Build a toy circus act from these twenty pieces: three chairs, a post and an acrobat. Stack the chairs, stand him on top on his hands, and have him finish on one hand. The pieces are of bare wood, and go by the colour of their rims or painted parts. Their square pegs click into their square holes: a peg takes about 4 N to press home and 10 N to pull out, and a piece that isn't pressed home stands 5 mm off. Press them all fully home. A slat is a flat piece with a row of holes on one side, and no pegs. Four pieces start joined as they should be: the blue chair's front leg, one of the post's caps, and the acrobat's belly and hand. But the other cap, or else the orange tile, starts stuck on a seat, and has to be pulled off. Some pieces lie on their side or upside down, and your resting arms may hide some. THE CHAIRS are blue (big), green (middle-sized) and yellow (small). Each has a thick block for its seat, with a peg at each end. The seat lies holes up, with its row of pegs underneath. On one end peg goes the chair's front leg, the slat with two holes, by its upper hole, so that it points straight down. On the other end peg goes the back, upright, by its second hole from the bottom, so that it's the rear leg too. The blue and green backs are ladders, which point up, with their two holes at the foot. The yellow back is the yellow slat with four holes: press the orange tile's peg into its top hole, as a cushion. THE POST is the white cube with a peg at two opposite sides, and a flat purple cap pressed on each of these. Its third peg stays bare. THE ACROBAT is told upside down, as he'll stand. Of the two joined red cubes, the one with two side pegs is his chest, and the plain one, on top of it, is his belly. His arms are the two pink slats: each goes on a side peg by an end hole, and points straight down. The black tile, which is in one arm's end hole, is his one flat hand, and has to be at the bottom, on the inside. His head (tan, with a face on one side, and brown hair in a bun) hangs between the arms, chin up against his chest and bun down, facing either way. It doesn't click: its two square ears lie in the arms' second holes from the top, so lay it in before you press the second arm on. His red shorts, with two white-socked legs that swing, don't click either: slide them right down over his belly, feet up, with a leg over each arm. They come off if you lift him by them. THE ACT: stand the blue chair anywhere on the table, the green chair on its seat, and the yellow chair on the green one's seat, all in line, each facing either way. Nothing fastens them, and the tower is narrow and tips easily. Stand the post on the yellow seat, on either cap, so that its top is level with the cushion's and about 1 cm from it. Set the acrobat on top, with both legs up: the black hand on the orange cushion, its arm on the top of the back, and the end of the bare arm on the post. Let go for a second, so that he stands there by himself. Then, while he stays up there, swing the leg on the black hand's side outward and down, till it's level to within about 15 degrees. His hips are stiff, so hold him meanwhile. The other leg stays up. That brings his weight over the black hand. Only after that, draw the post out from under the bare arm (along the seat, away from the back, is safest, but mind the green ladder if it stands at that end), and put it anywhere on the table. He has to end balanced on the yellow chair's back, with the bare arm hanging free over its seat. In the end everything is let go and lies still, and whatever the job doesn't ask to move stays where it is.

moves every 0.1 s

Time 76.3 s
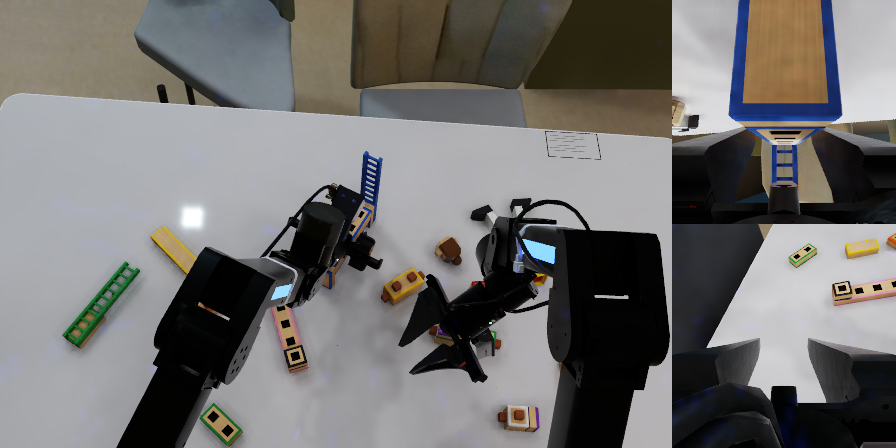C559 R526719324429562465475524594045 L508742392539562568413500550049

L500502499
hold
hold
hold
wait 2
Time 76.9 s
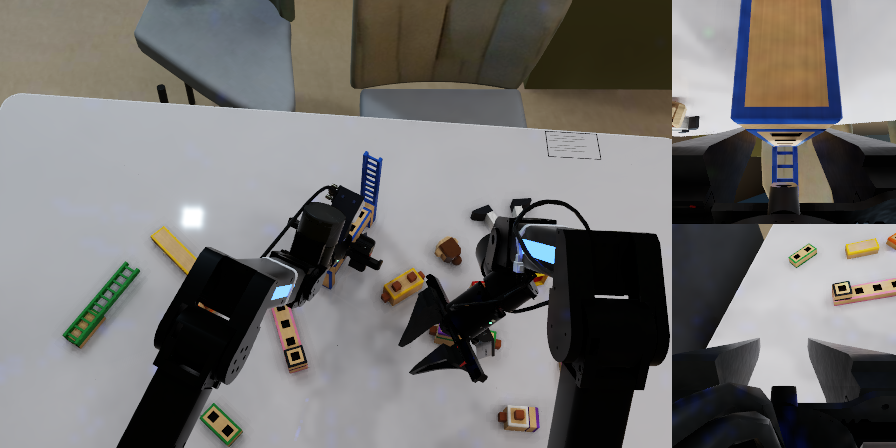C559 R526719324429562465475524594045 L508742392539563567413500550050

hold
R501501502498499497514 L498498497
R502502503496499494514 L496496495
R506506505491498485507 L494486490
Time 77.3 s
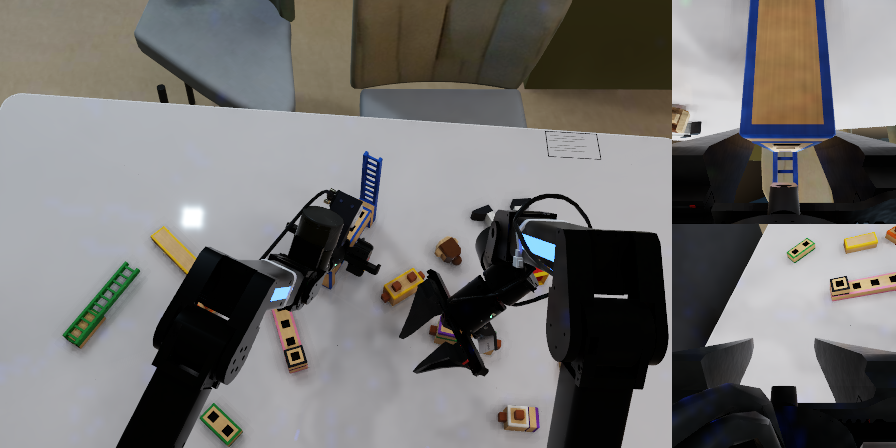C559 R527718326431564465475525594058 L507744390538564566413500550050

R507509505487496478500 L492475489
R509511507486496473500 L489469491
R511511506486497470500 L485470492
R513511506488498469500 L478474495
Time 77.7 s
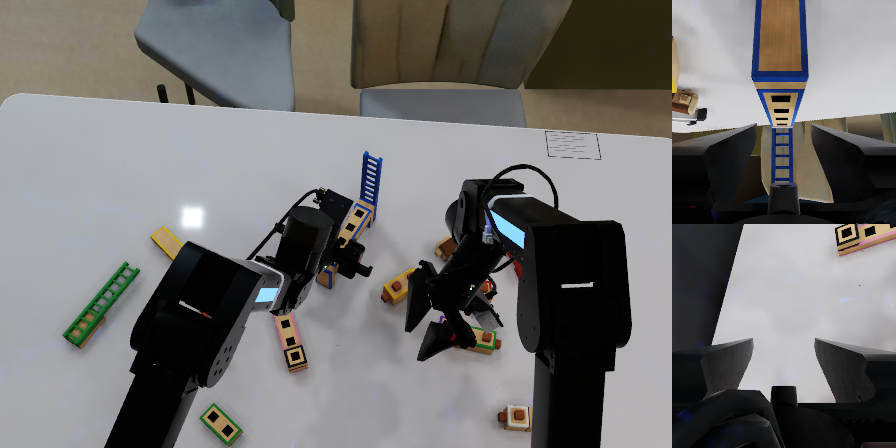C559 R530722331460578452483545588058 L502734384538564567413500549050

R513511506491499468500 L476476498
R513511507494499467500 L473481501
R514511508496499466500 L472485502
R514511508498500466500 L471490502
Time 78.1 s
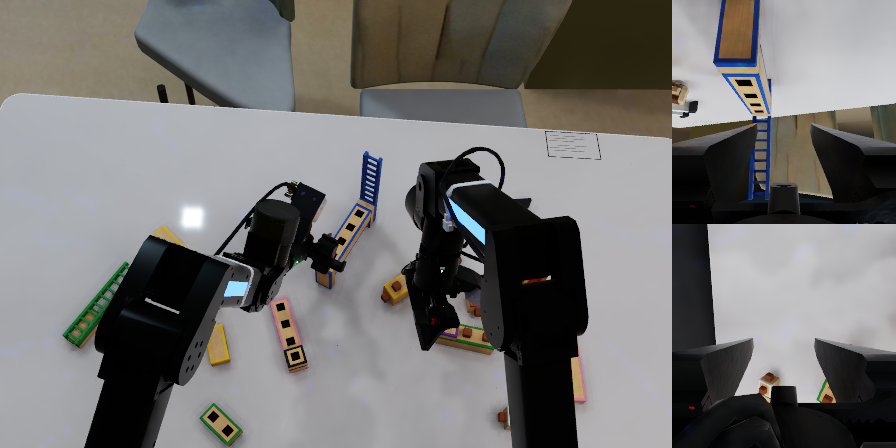C559 R534725336495586449500552586058 L491729384538564567413500549050

R515510508501500467500 L470492502500501500500
R515510509504500467500 L470496502
R515510511507499467500 L471500502
R515510511510499468500 L471504502
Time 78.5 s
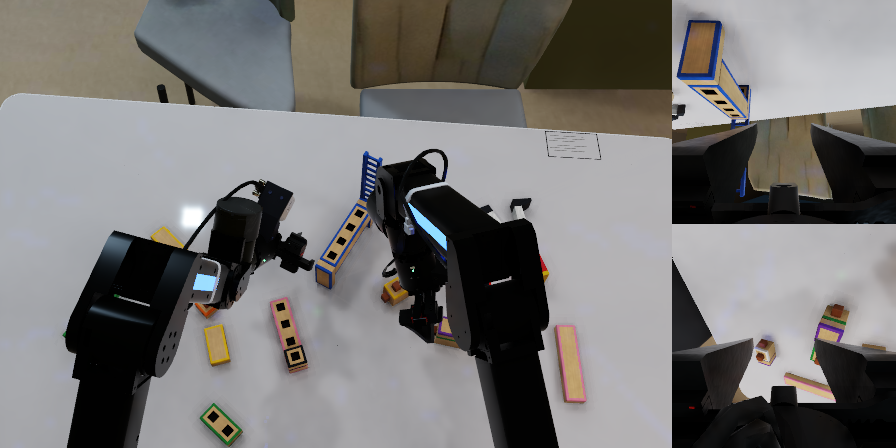C559 R538728340530585456518540590058 L479729384537565567413501548050

R514509512512499469500 L472506502
R514510514515498470500 L473510501
R515512514517497471500 L473514500501502499500
R514516512516497477500 L478512499
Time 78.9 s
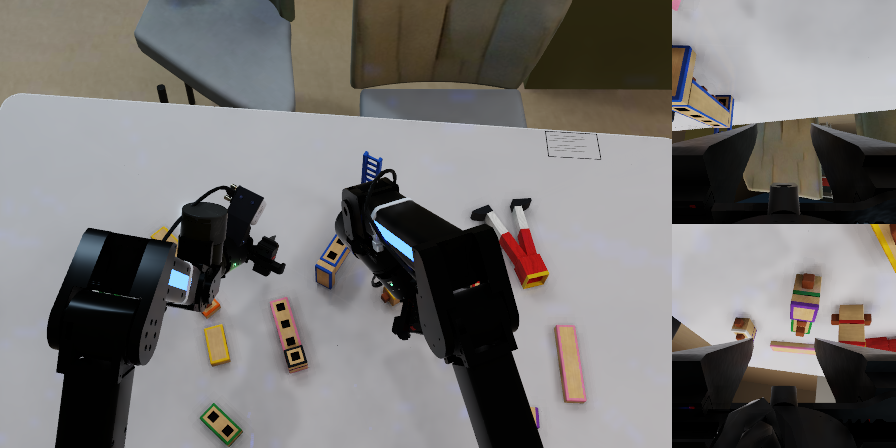C559 R543732344560576473524515596058 L468733384538564567413501549050

R514519510515497482500 L482510500
R511518506509499490500 L490506500
R508516504505499496500 L494504499
R504510501 L497501500
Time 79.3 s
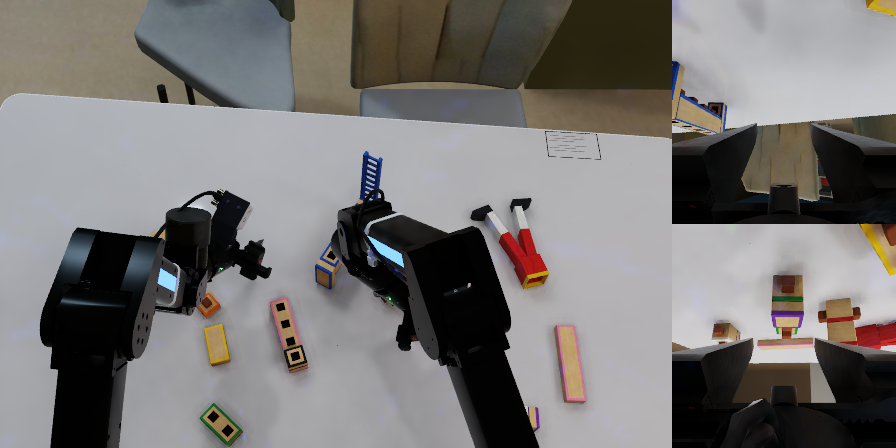C559 R546737346568571482524502597058 L464735384538563567413501549050

R503505501
R501502501
R501502501
R501502501
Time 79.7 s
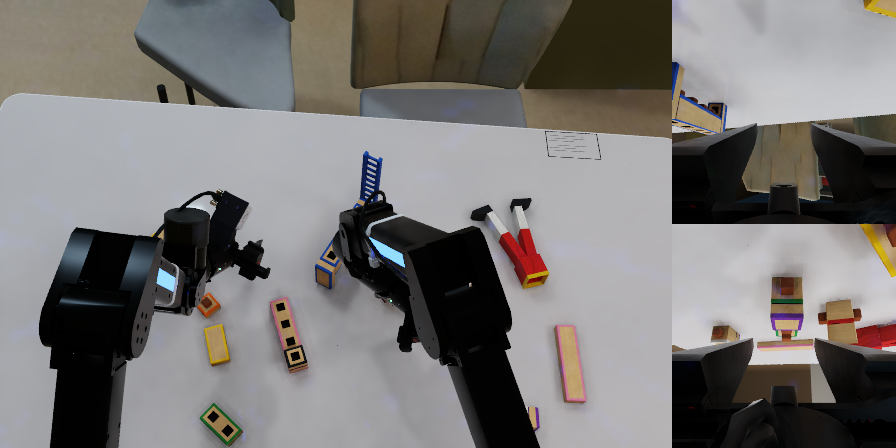C559 R546738346568571482524501597058 L464735384539563567413501550050

R501502501
hold
hold
hold
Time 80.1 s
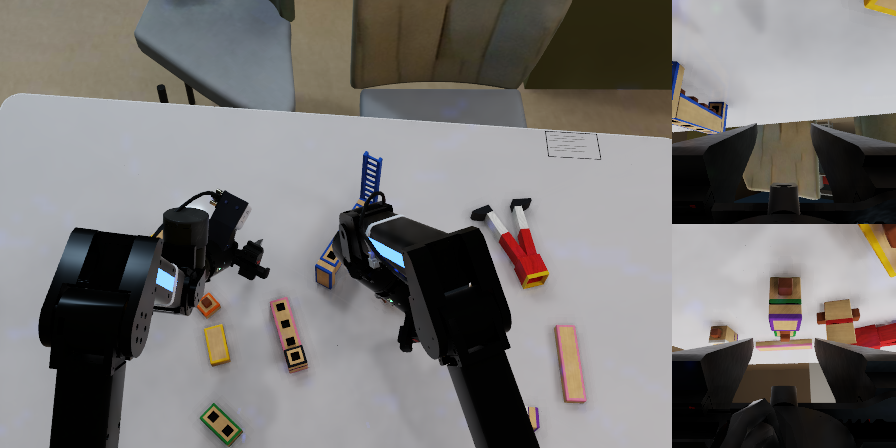C559 R546738346568571483524501597058 L464735384539563567413501550050

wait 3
R502505500
R503509499
R504511499
R505509499
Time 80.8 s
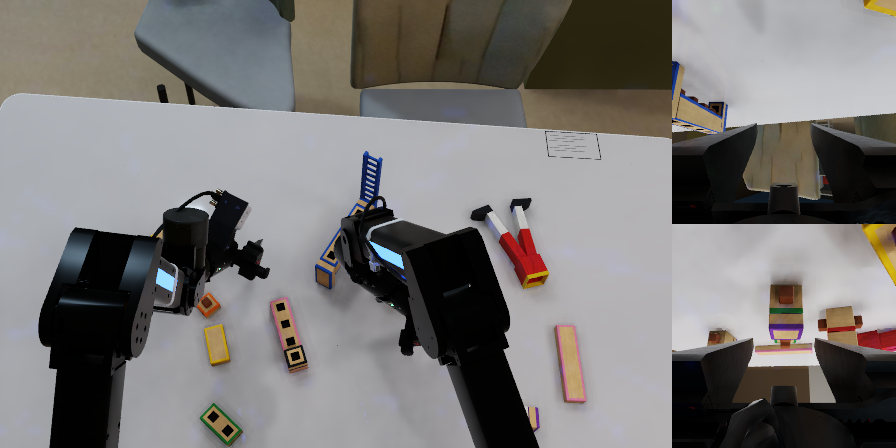C559 R547741346569571483523501597058 L464735384539563567413501550050

R504507500
R503506500
R503507500
R504507499
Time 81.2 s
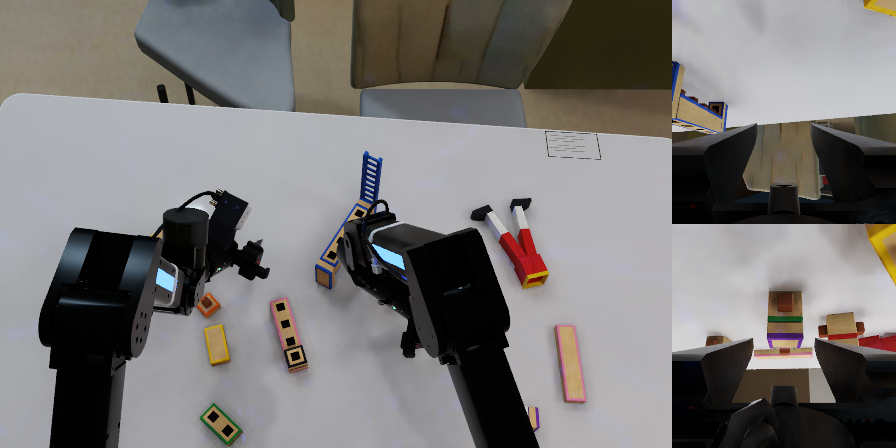C559 R548744346569571483523501597058 L464735384539563567413501550050

R504506499
R502503500500500500460
R501501500500500500460
R501500500500500500460
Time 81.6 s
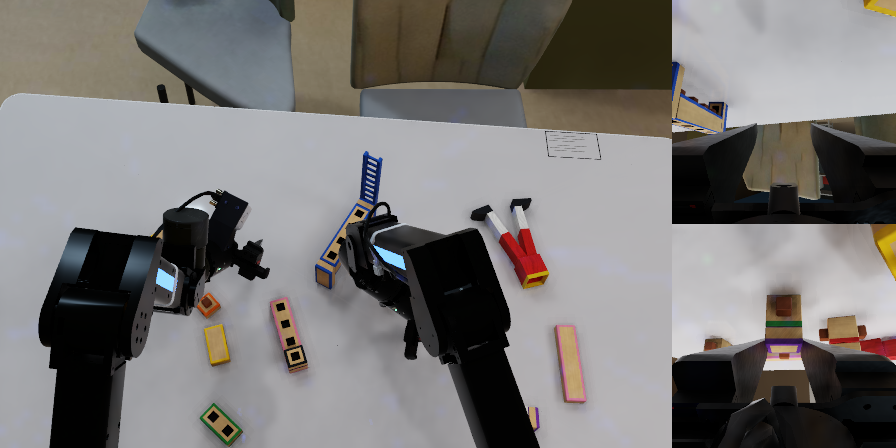C559 R549745346569571483523501597030 L464735384539563567413501550050

R501500500500501500470
R501500500500501500470
R501500499500501500470
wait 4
R500492499 L503499497501502499505
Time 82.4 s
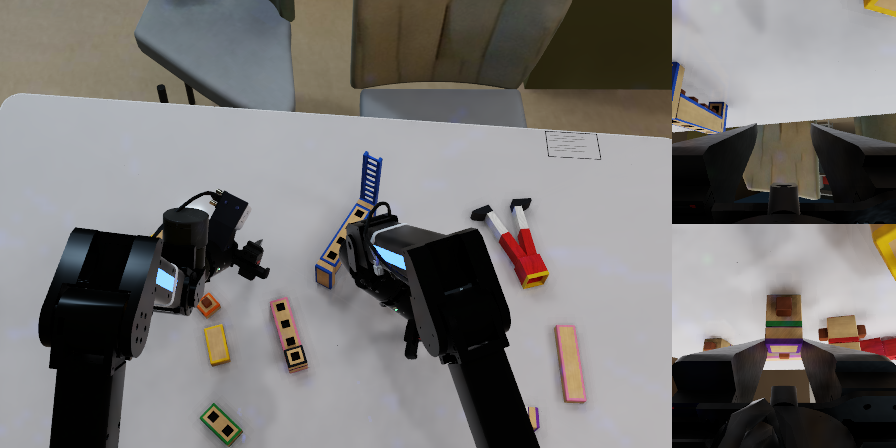C559 R549745346569571483523501597030 L464735384540563567414501550051

R500485499 L505499494502503499505
R495465501497501506490 L511498486504507497500
R489449503495501512490 L517495481505511495500
R483454504492501521490 L522493478507514494500
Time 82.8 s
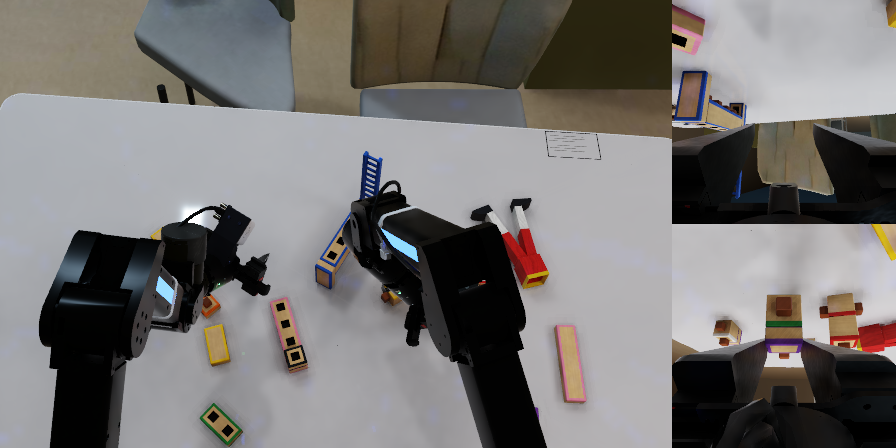C559 R547732346561577478525507597030 L468736377548559565419503558054

R480467502490500527490 L523491478508515494500
R477480500490499530490 L523490478508515494500
R476484501492498531490 L522492477508515494500
R475488503496496532490 L522493476507515494500
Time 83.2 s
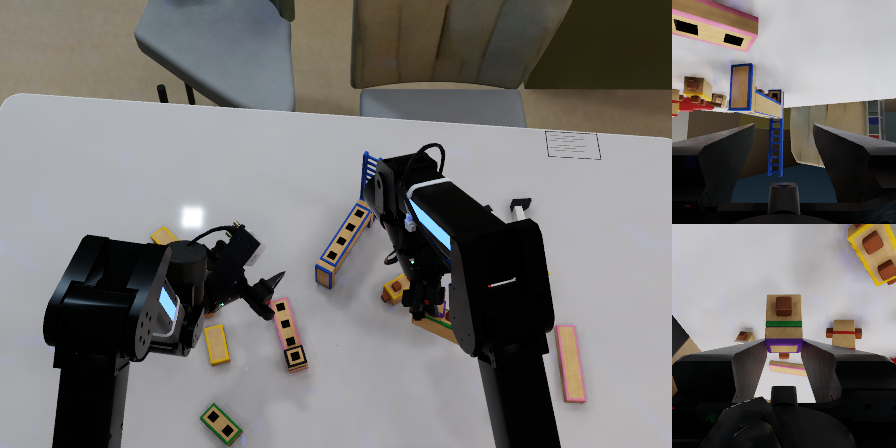C559 R539725347529590468519528594030 L476734369564549559431503572054

R475490503499495533490 L522494476507515494500
R475492506502494533490 L522494476507515494500
R474494508505493532490 L521495475508515495500
R474496509507492532490 L521495475508515495500
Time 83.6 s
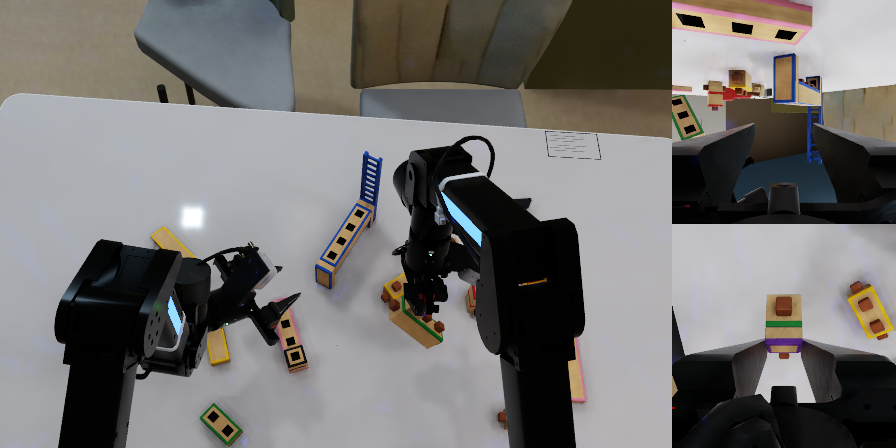C559 R532724346497594466503534594030 L483732361576540551444501583054

R474497510509493532490 L521494475507515495500
R475499510512493531490 L520494474507515495500
R475500511515492531490 L520495474507515494500
R474500512517492530490 L523496475507514495500
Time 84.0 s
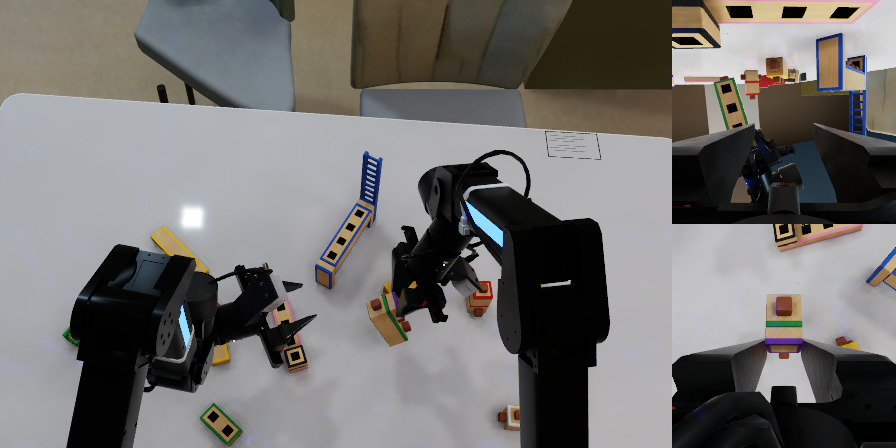C559 R523725347460588473482521596031 L491731351588529538462495592054

R475500513519492529490 L525496476507514495500
R478499513518494525490 L525498485505510496500
R481498513517495521490 L522501494503505498500
R486496512513496515490 L515501500
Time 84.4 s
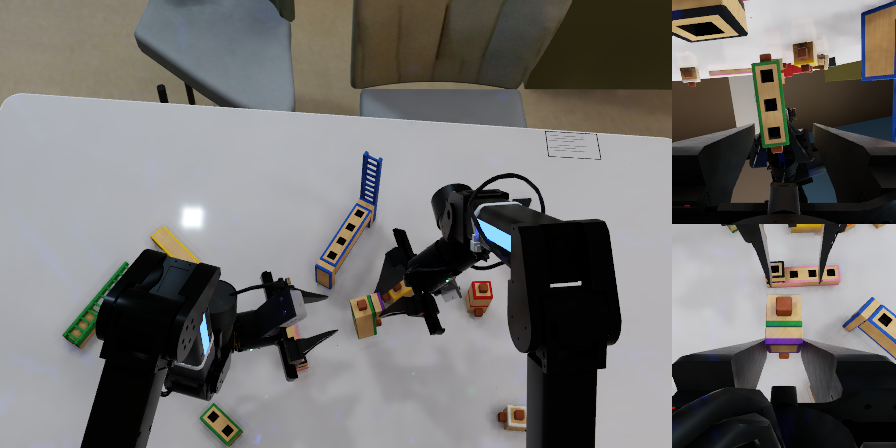C559 R517727348438576483474500596031 L500730347593523529473490596054

R490495510510497511490 L509501502
R493496507507498507490 L504501502
R495497505504499504490 L502501501
R496497505503500502490 L501502501
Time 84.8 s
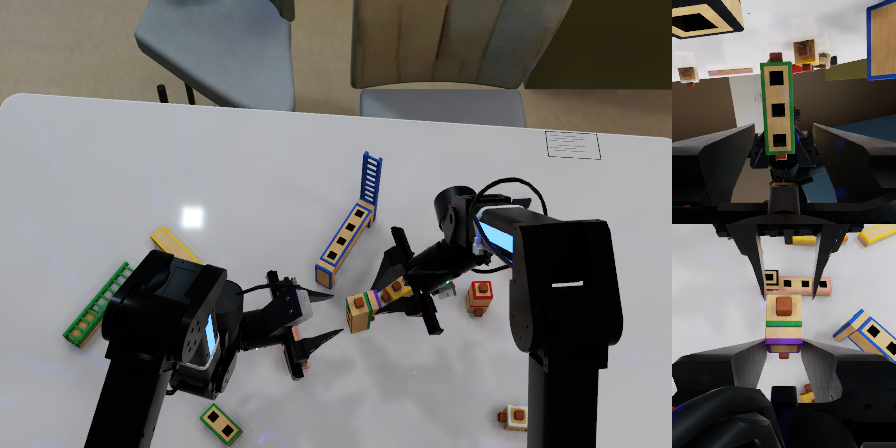C559 R516727349434573485472494596031 L502730347593523529473490596054

R496496505503500502490
R496496505503500502490
R496496506503499502490
R497496504503499502490
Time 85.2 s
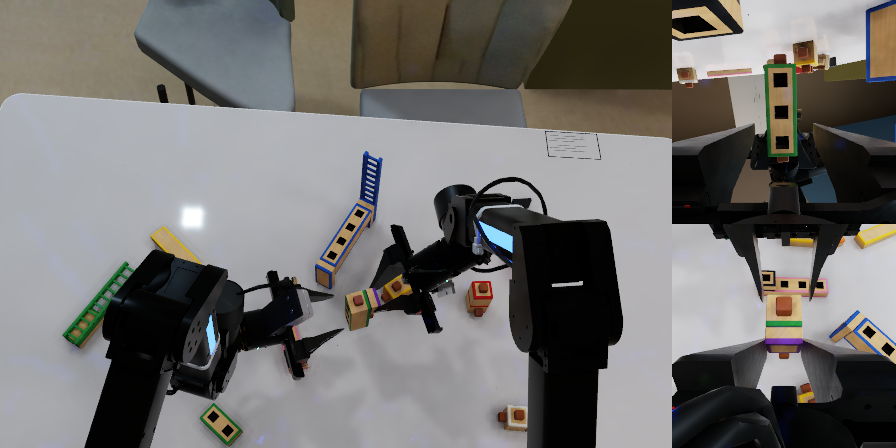C559 R515727350433573486472492596031 L502731347593523529472490596054

R498497502
hold
R499499501
R499499501
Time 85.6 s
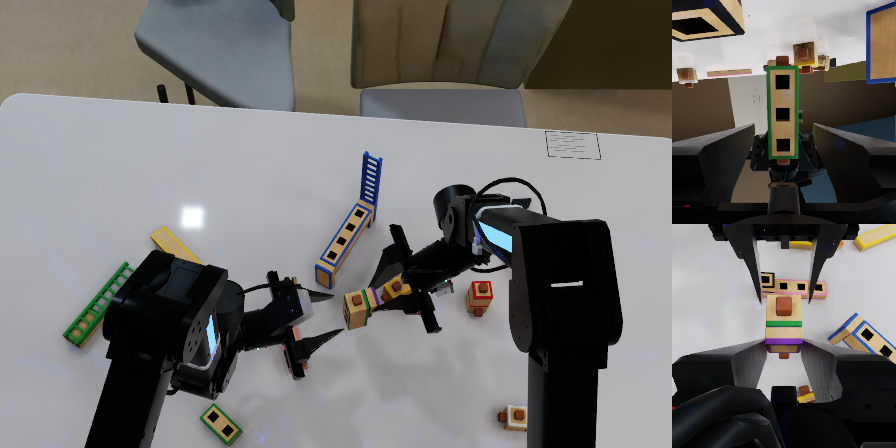C559 R515727350432572487472491596031 L502731347593523529472490596054

hold
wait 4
L507501501
L512502503
L513503502
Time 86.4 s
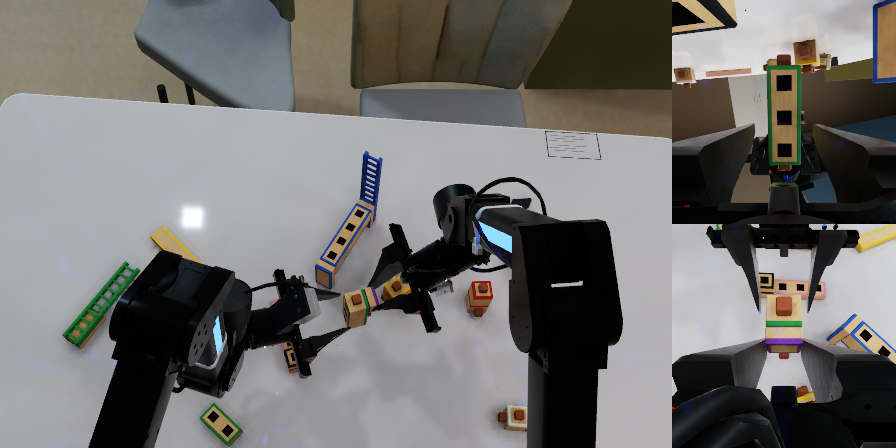C559 R515726350432572487472491595031 L505731348593523529473490596054

L510504502
L507503502
L506503502
L506502502
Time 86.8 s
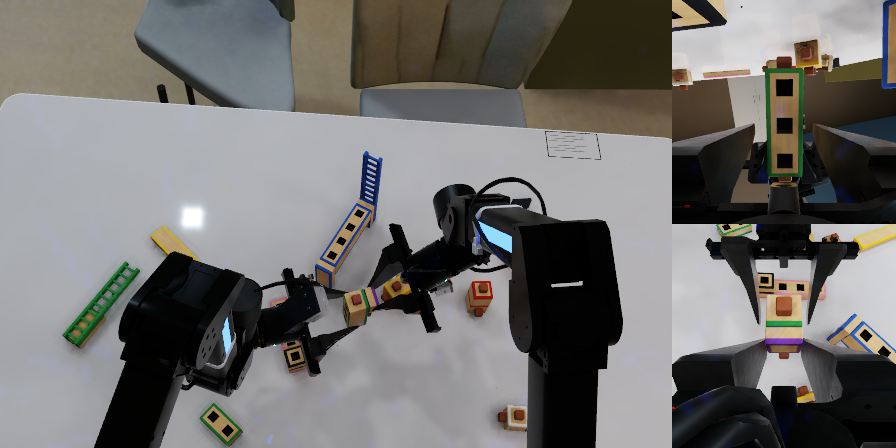C559 R515726350432572487472491595031 L508732349593523529472490596054

L507503501
L507503501
L504502501
L501501501500499500460
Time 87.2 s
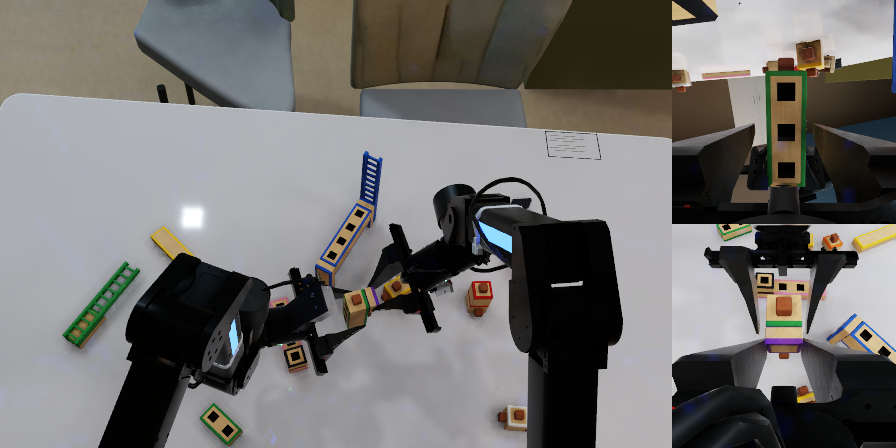C559 R515726350432572487472491595031 L510733349593524529472490596047

L500501500500499500460
L500500500500500500460
L500500499500500500469
L500500499500500500469
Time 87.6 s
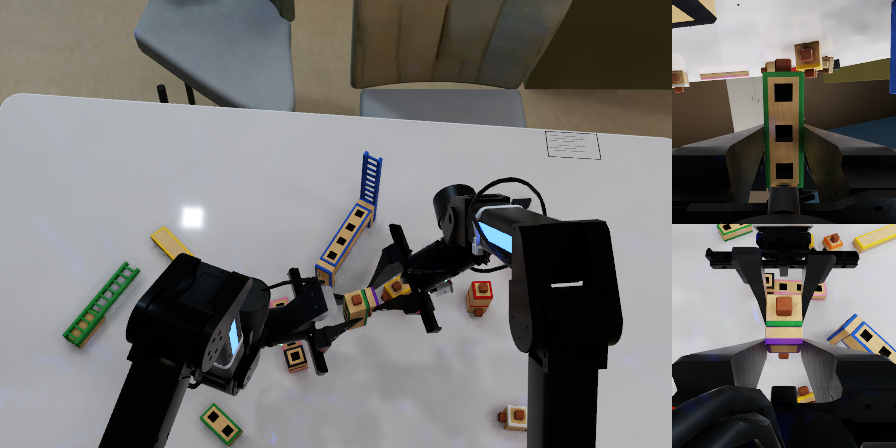C559 R515726350432572487472491595031 L510733350592524530472490595031

L500500500500500500469
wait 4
R500500501500500500516
R500500501500500500516
R500500500500500500513
R501502498
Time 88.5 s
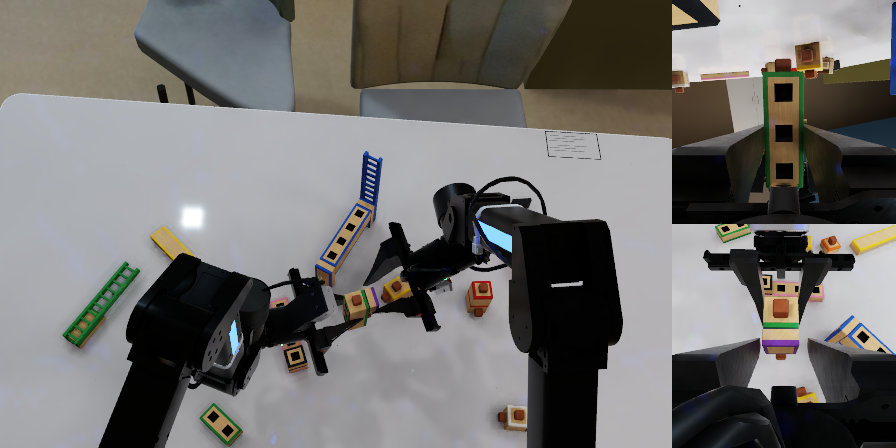C559 R514726351432572487472490595045 L510733350592524530472491595031

R501501499
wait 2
R501501499
R501501499
hold
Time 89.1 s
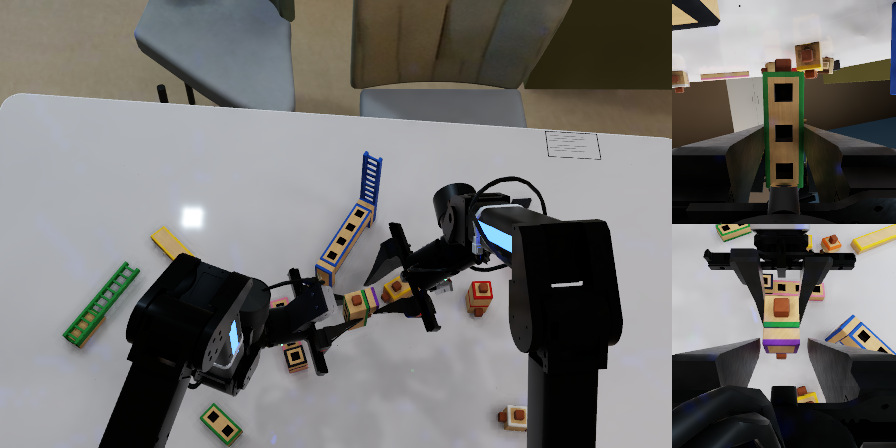C559 R515726351432572487472490595045 L510733350592524530472491595031

hold
R502499500 L494500499499500500490
R503498500 L489500498498499500490
R506495501 L482496495489494503490
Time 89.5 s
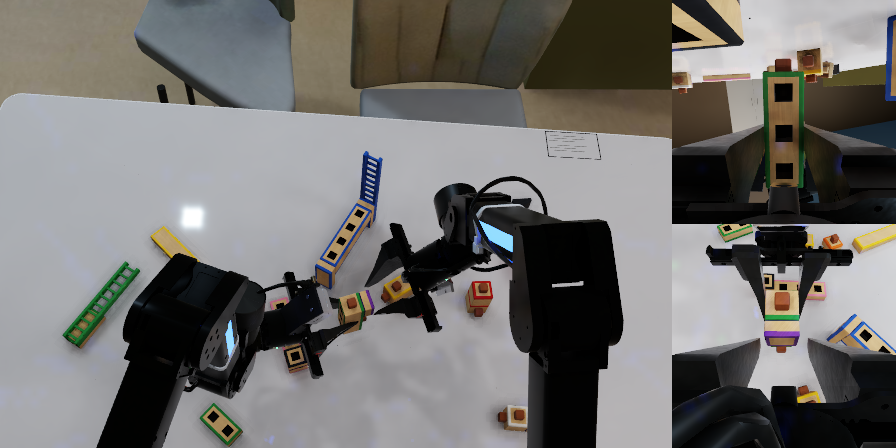C559 R515726350432572486472491595045 L508734349592525530471493595031

R508492502 L479491494481490506490
R509490502 L479489495477486508490
R510490502 L478492495474485510490
R510491502 L478496493473484511490
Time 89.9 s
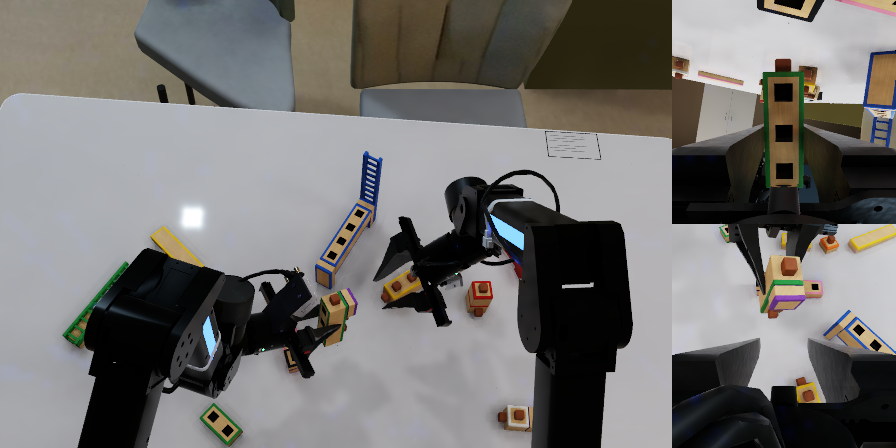C559 R518722351432572487472491596045 L500730344583544534455519587031

R510492503 L478497492474484512490
R511494504 L477499491474484513490
R511495505 L477500491474483514490
R511498507 L476501490475483515490
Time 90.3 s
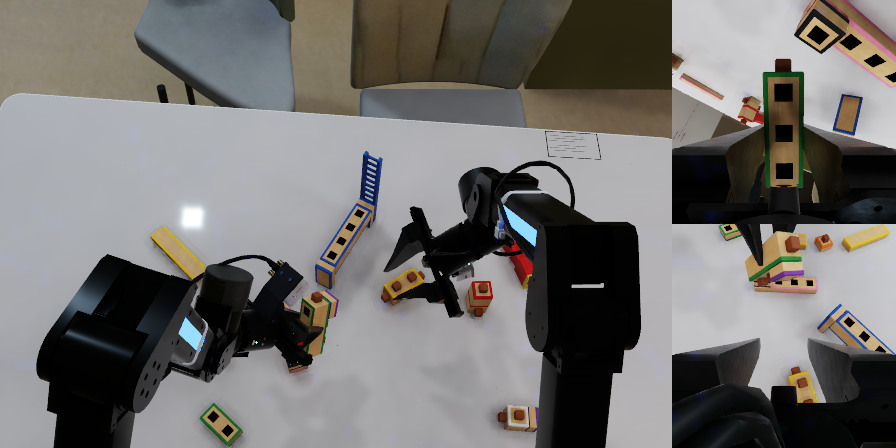C559 R522719354432572488472490595045 L493729341570564532437534570031

R510501507 L476502489475483515490
R510503506 L477502488476484516490
R510503506 L477502488476484517490
R510503507 L476503487477484518490
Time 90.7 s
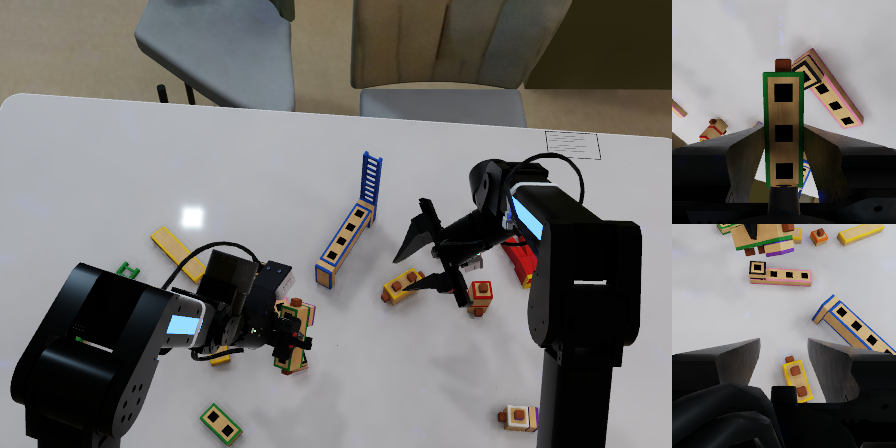C559 R526719358432572488472490595045 L484730337547586519416538539031

R510502507 L476503486478485519490
R510502506 L475505485478485521490
R510503506 L475507485479486522490
R510503507 L472514482479486524490
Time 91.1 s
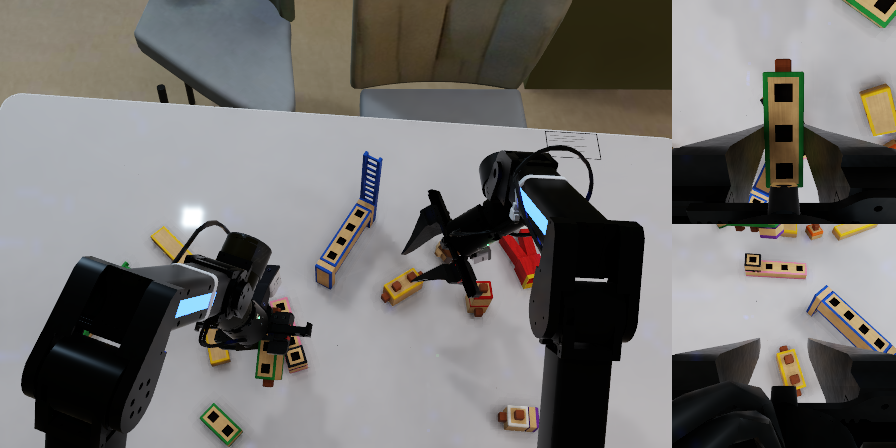C559 R530719361432572488472490595045 L476732333523597500404522514031

R510503507 L472517481479487524490
R509503505 L477522485484490520490
R507503503 L482525488488493515490
R505503501 L489521493493496509490
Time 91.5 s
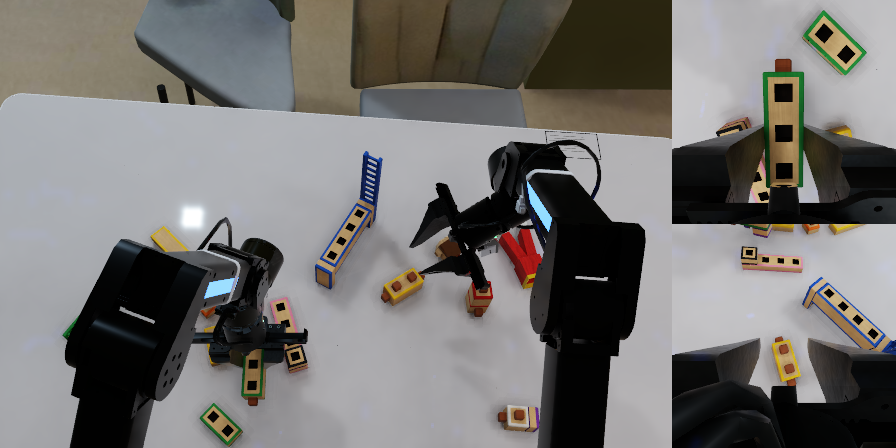C559 R533719364432572488472490595045 L469741328503598483400504501031

R503503501 L494514496497499505490
R502503500 L498506499
R501503499
R501503498 L498499500
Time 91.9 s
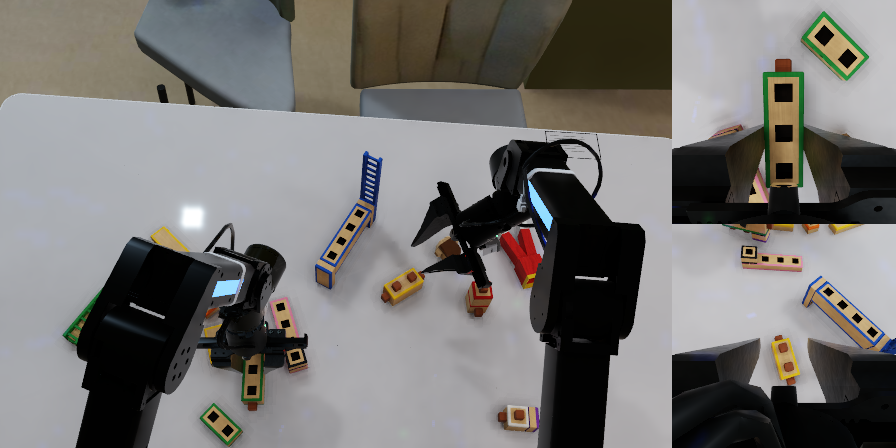C559 R533719364432572487472490595045 L469744328502598481400502500031

R501503499 L497498500
R500502499 L497498500
L498498499
L498499499
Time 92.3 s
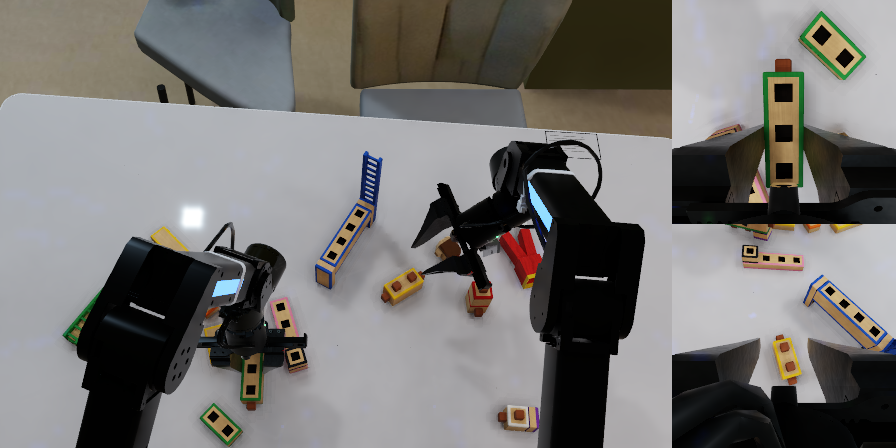C559 R533720364432572487472491595045 L469744328501598481400501500031

hold
hold
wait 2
L500504501
L500507501
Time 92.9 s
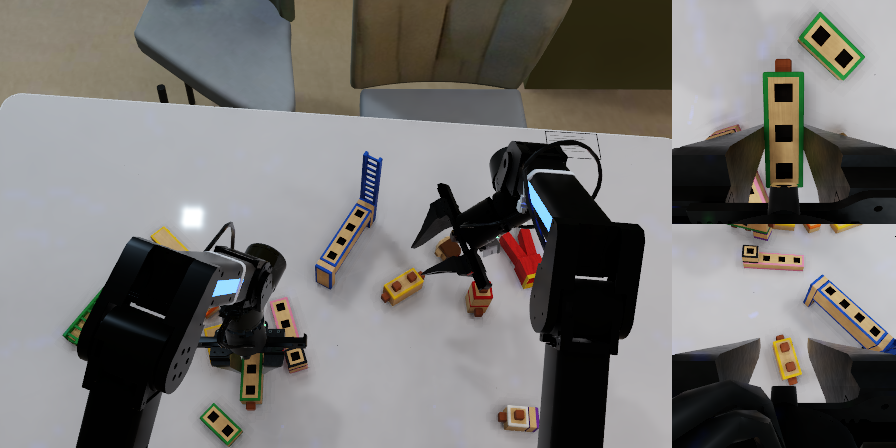C559 R533720364432572487472491595045 L468744328500598481400500500031

L500509501
L500508501
L500508502
L500509502501500500490
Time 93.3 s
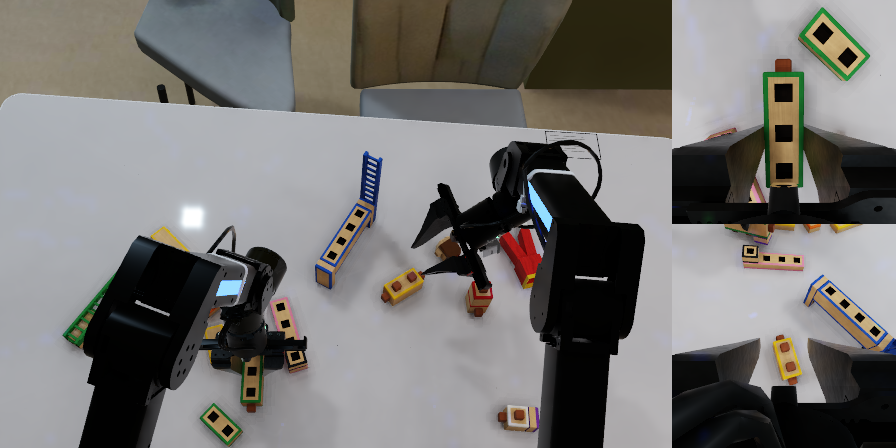C559 R533720364432572487472491595045 L468747328500598481400500500031

L500507502
L500504502
L500502502
L500501501
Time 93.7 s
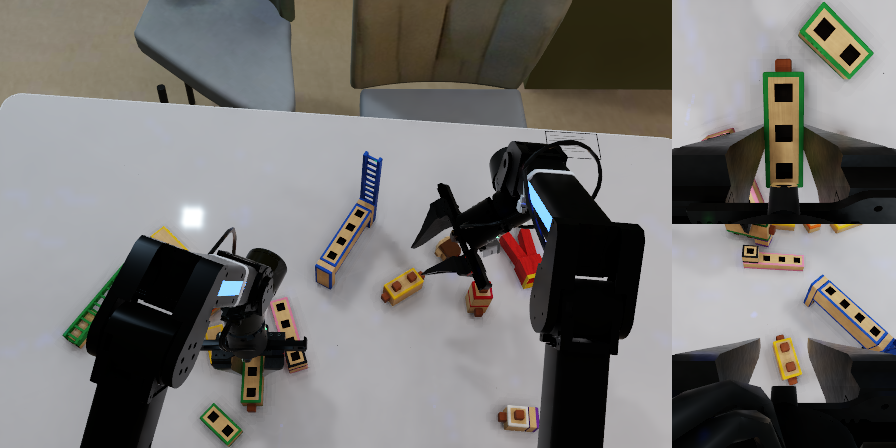C559 R533720364432572487472491595045 L468748328500598481400500500031

hold
hold
L500501500500500501518
L500501500500500501518
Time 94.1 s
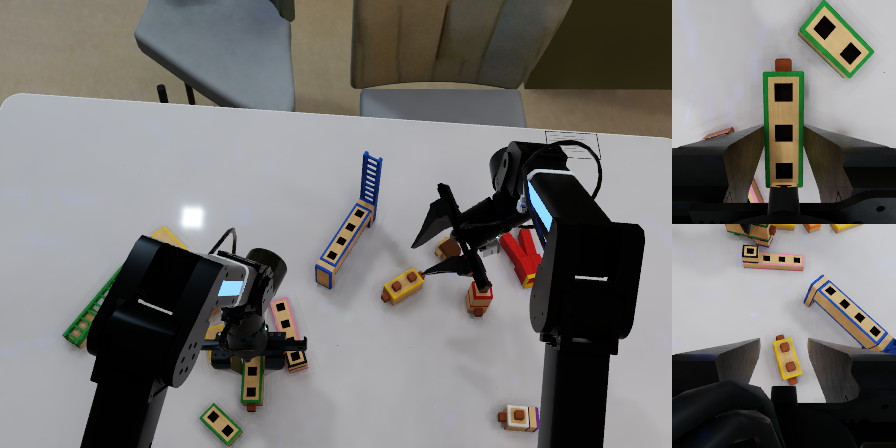C559 R533720364432572487472491595045 L468748328500598482400500500039

L500500500500499500514
hold
hold
hold
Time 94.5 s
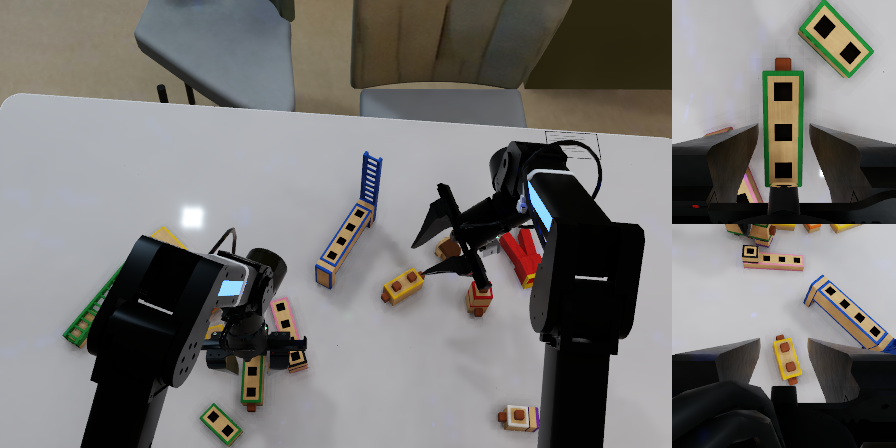C559 R533720364432572487472491595045 L468748328499598482400499500047

hold
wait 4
R494502498501497498514 L501495500
R488503495501494497514 L501491500
R472506489504485493508 L499479497502501500500
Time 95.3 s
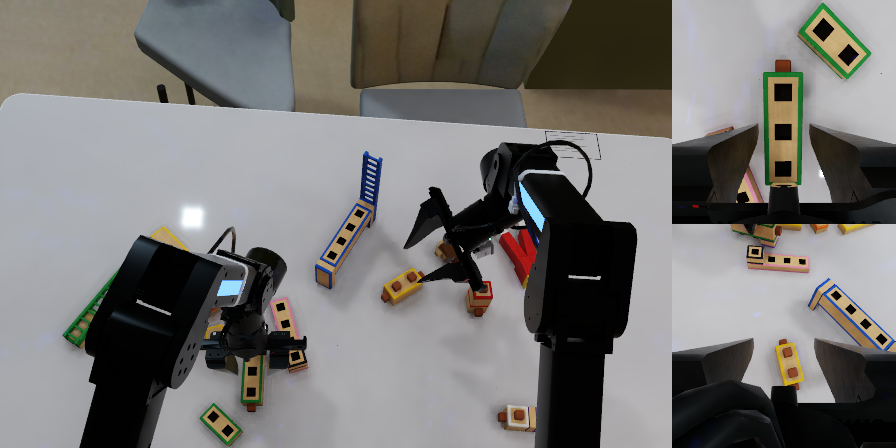C559 R530721362435574483466492594058 L468746328500598482400500500047

R460509484506478490500 L497469494504501501500
R453510482508474489500 L493468488509501501500
R452510482509473489500 L491471481512502502500
R455511483510473489500 L490474479514502501500
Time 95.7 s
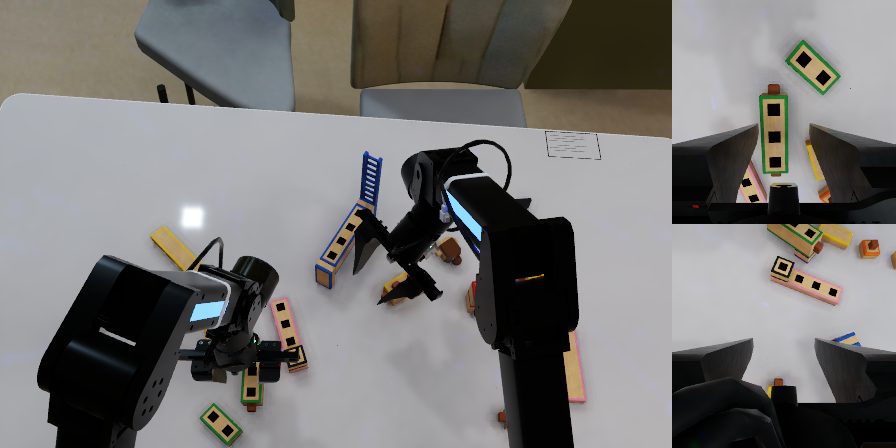C559 R513724354450582472439491579058 L466736321498599489400498501047

R456511484510473489500 L491474482516501500500
R455512484510473489500 L490475483517501500500
R455514482510473489500 L490474482517501500500
R456514482510473490500 L490474482516500499500
